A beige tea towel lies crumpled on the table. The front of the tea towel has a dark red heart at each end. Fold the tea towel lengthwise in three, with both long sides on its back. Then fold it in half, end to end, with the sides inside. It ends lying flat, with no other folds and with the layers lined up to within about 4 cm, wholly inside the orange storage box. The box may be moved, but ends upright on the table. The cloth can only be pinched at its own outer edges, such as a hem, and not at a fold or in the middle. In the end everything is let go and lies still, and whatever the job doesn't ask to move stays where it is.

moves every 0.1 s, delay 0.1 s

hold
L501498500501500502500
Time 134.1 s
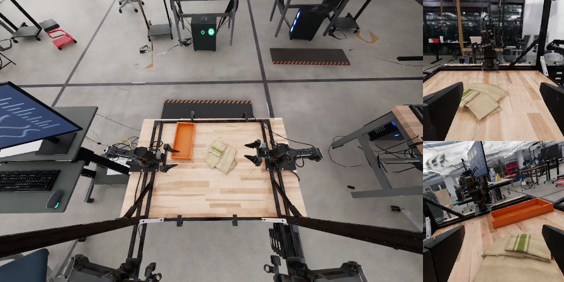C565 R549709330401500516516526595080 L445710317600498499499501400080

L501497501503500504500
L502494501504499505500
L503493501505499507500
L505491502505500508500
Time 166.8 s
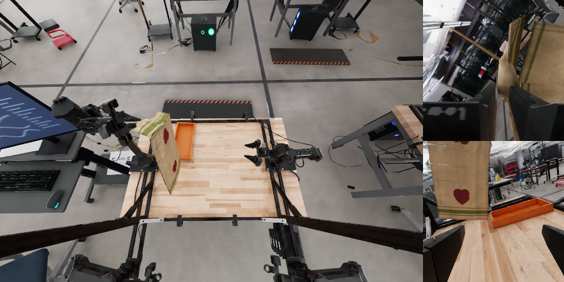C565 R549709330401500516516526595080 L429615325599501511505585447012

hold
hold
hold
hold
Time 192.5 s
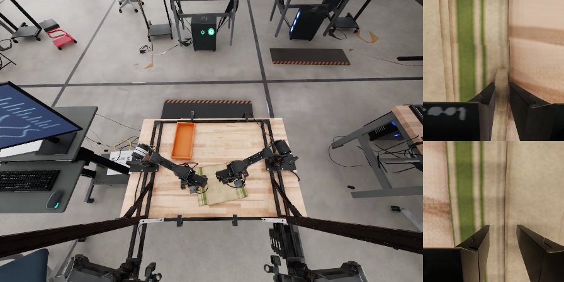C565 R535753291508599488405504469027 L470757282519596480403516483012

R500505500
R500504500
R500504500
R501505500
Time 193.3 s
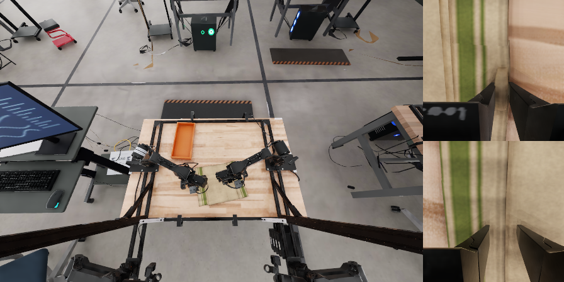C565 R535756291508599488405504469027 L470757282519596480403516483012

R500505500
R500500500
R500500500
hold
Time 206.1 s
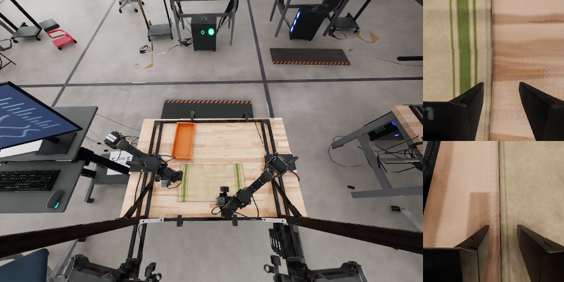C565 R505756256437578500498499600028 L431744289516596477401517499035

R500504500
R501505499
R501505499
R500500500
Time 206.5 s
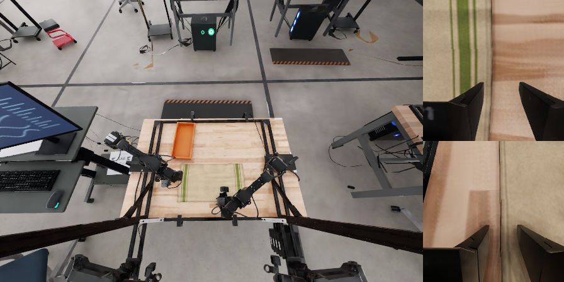C565 R504757256437577500498499600028 L431744289516596477401517499035

R500500500
hold
hold
R501498499
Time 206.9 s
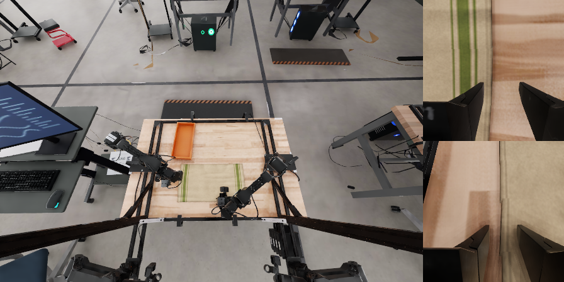C565 R504757256437578500498499600028 L431744289516596477401517499035

R501496499
R500497500500500500494
R500498499499500501494
R500499500500500501489
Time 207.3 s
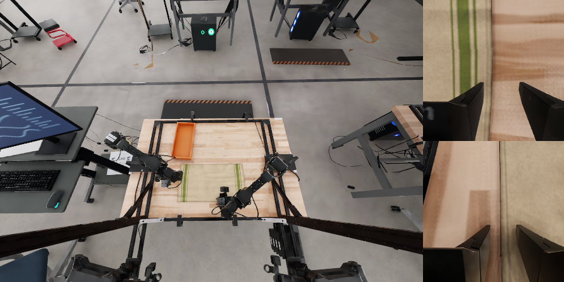C565 R505757256437578500498498600024 L431744289516596477401517499035

R500500500500500500489
R499499500500500500490
R499499500500500500492
R500500499500500500493
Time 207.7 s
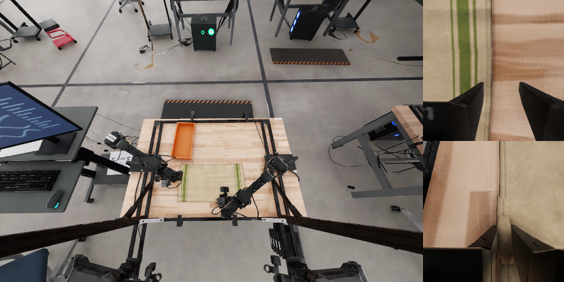C565 R505757256437578500498499600013 L431744289516596477401517499035

R500500499500500500494
R500500500500500500495
R500500500500500500504
hold
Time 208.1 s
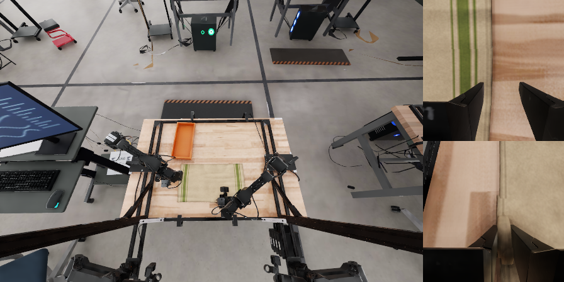C565 R504757256437578500498499600012 L431744289516596477401517499035

hold
hold
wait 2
R500485504
R500470507499500499500
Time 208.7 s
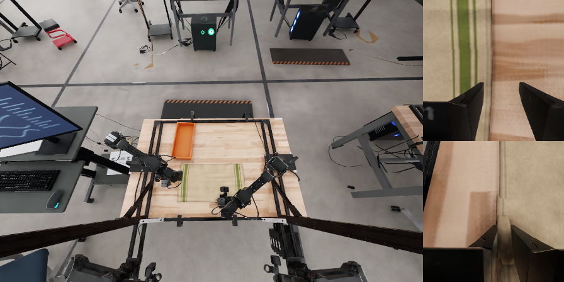C565 R505756256437578500498499600012 L431744289516596477401517499035

R500455515495499499500
R499449522491499500500
R499454533487500500500
R500459538485500500500
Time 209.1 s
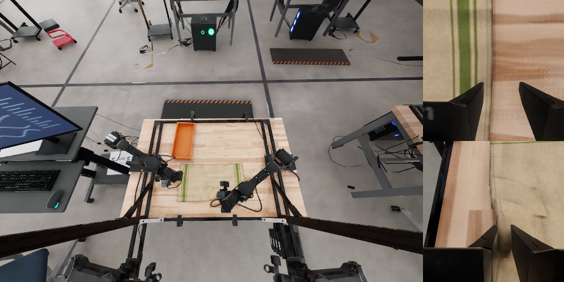C565 R504736264437577491498510599012 L431744289516596477401517499035

R500477531489500500500
R500490519493499500500
R501498513495499500500
R500497513495500500500
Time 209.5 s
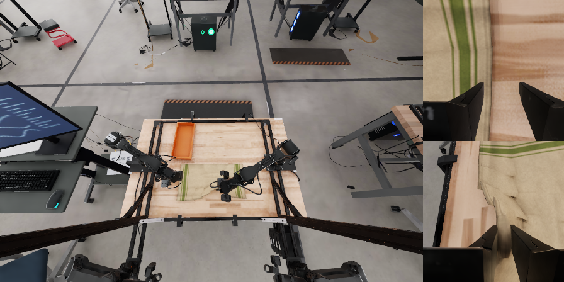C565 R504730275438576481499523597012 L431744289517596477401517499035

R500496514495500500500
R500496514495500500500
R499497514495500500500
R499498511496500500500
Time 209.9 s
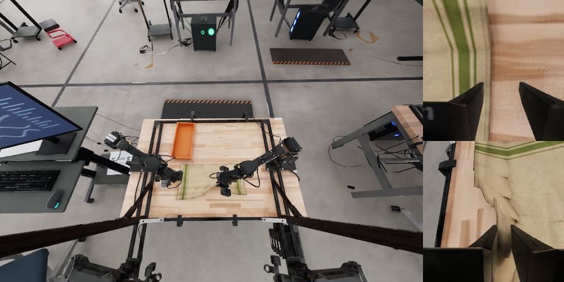C565 R504729280438575477499529596012 L431744289517596477401517499035

R500500511496499500500
R500502512495500500500
R500504513494500500500
R500504513493500500500
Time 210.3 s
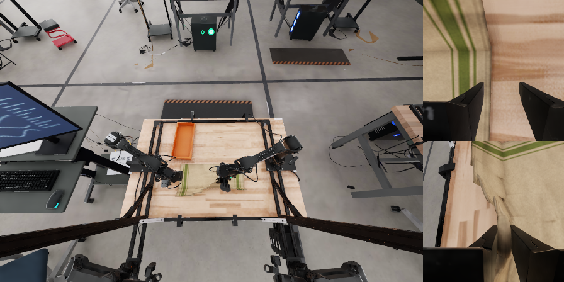C565 R504730285438573472500535594012 L431744289517596477401517499035

R500504513493499500500
R500504513494500500500
R499503511495500500500
R499506509495500501500
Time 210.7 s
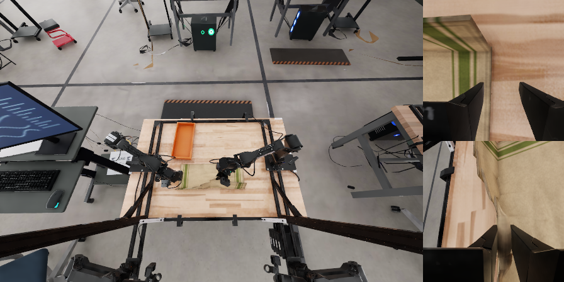C565 R503732291438571465501544590012 L431744289517596477401517499035

R500508509495500501500
R500510510495499500500
R500510510495500500500
R500509509496500500500
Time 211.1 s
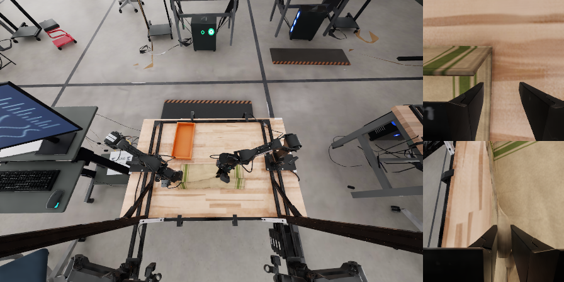C565 R503735294438568461500550586012 L431744289517596477401517499035

R500508507496500500500
R500507507496499500500
R500507507497500500500
R500506505497500500500
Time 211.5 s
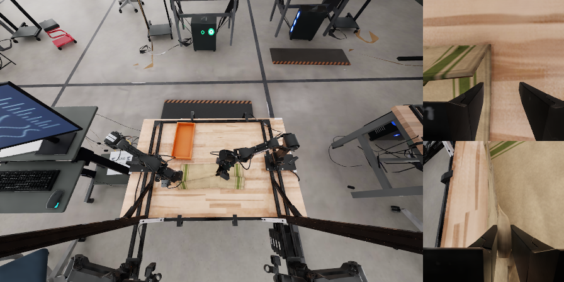C565 R504738298438565457500556583012 L431744289517596477401517499035

R500505502
R500506501498500500500
R500507501
R500506500498500500500
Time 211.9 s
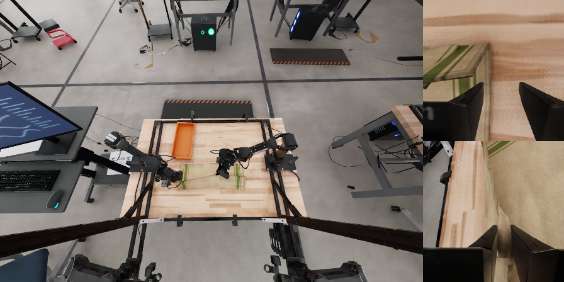C565 R504741298438564455500557582012 L431744289517596477401517499035

R500506500
R500505501
R500505500499500500500
R500504500498500500500
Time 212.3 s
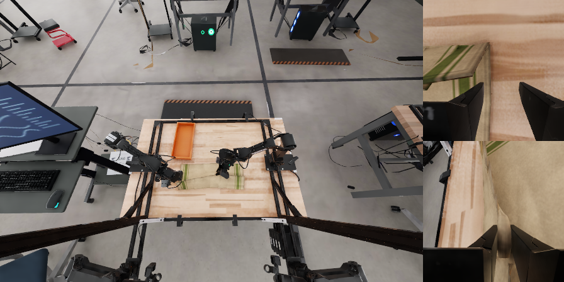C565 R504742299438563454500559581012 L431744289517596477401517499035

R500505500
R500505500498500499500
R500505500
R500505500
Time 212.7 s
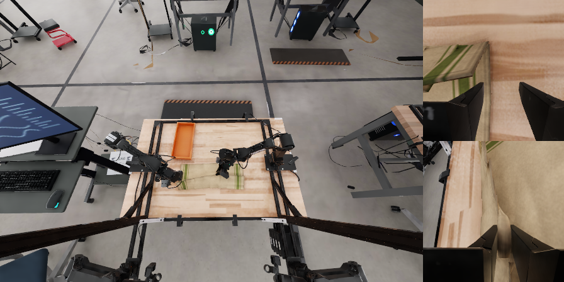C565 R504744299438563453501560580012 L431744289517596477401517499035

R500505500499500500500
R500505501
R500503501
hold
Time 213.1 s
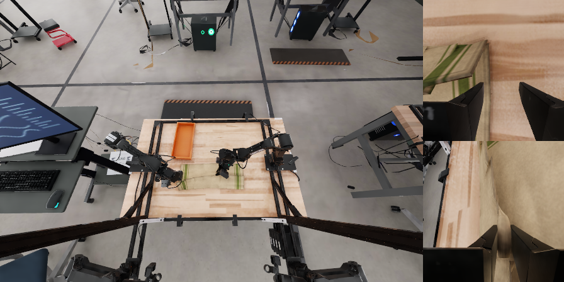C565 R504746299438562452501561579012 L431744289517596477401517499035

hold
hold
hold
hold
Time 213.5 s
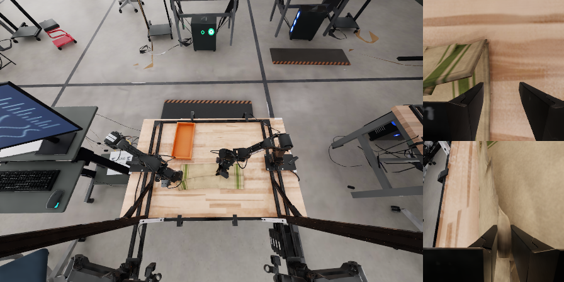C565 R504746299438562452501561579012 L431744289517596477401517499035

R500500500499500500525 L498500500
R500500500499500500525 L496499500
R501500500500500500517 L493499500
R500499501 L492499501
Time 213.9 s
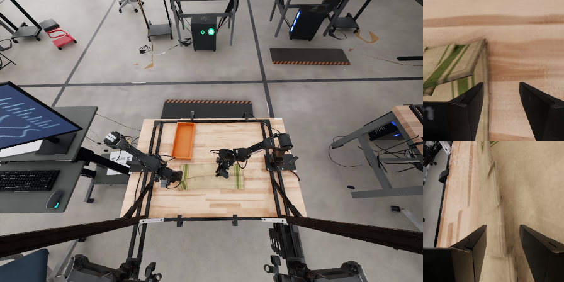C565 R504746299438562452501562578036 L430743289517596477401517499035

R500495506 L493499501
R499491510 L495499500
R498490512 L495499500
R498490511 L495499500499501500500
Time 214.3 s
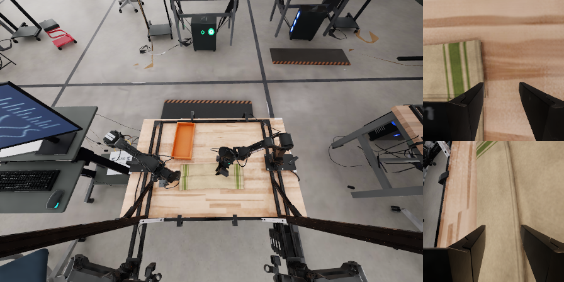C565 R503744302438562452501562579036 L428743289517596477401517499035

R499493508 L496500500
R500498509504500500500 L497501500498501498500
R500501513509500500500 L498500500496501496500
R500500513509499501500 L499500500495501496500
